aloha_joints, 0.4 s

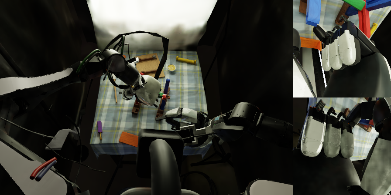R joints -11 -31 16 1 -53 98, 250 -45 177, 79 60 -15, 18 1 98, 16, tips 45 94 66, 46 51 71, 24 75 6, 38 73 -9, 50 73 -26. L joints 4 -65 54 155 -58 -52, 351 82 115, -25 41 -88, -8 -91 -41, 25, tips 38 -98 72, 39 -46 74, 23 -73 11, 38 -73 -4, 48 -73 -18. Camera -12 25 755, 50 1 -86, 3 -100 1
[0.073, -1.128, 0.939, 2.699, -1.007, -0.907, 0.26, 0.038, -0.098, 0.072, 0.039, -0.046, 0.074, 0.023, -0.073, 0.011, 0.038, -0.073, -0.004, 0.048, -0.073, -0.018, -0.193, -0.534, 0.278, 0.023, -0.933, 1.705, 0.17, 0.045, 0.094, 0.066, 0.046, 0.051, 0.071, 0.024, 0.075, 0.006, 0.038, 0.073, -0.009, 0.050, 0.073, -0.026]

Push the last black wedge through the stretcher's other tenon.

[0.068, -1.128, 0.939, 2.698, -1.006, -0.906, 0.33, 0.038, -0.098, 0.072, 0.039, -0.047, 0.074, 0.023, -0.073, 0.011, 0.038, -0.073, -0.004, 0.048, -0.073, -0.018, -0.108, -0.495, 0.216, -0.250, -0.952, 1.683, 0.00, 0.045, 0.094, 0.066, 0.046, 0.051, 0.071, 0.024, 0.075, 0.006, 0.038, 0.073, -0.009, 0.050, 0.073, -0.026]
